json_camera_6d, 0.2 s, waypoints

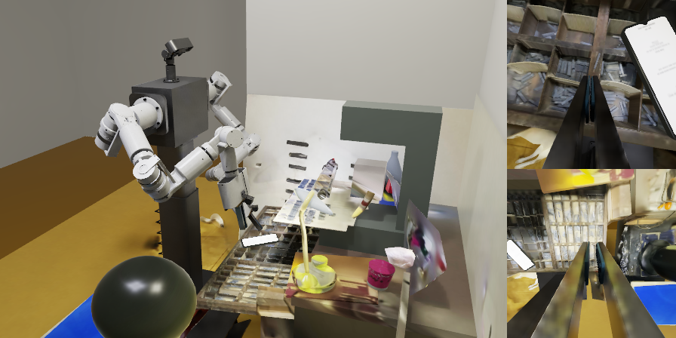R -35 190 1519, 19 94 26, -35 32 -88, 8. L 26 270 2060, 58 80 17, -19 33 -92, 1. Camera 742, 0 -94 -34
{"right": {"position": [-0.035, 0.190, 1.519], "rotation": [0.918, -0.080, -0.390, -0.347, 0.318, -0.882], "gripper": 0.008}, "left": {"position": [0.026, 0.270, 2.060], "rotation": [0.794, -0.501, -0.344, -0.191, 0.332, -0.924], "gripper": 0.001}}

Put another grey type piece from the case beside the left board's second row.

{"right": {"position": [-0.034, 0.188, 1.521], "rotation": [0.918, -0.081, -0.389, -0.345, 0.322, -0.882], "gripper": 0.006}, "left": {"position": [0.025, 0.254, 2.055], "rotation": [0.794, -0.501, -0.345, -0.192, 0.332, -0.923], "gripper": 0.000}}
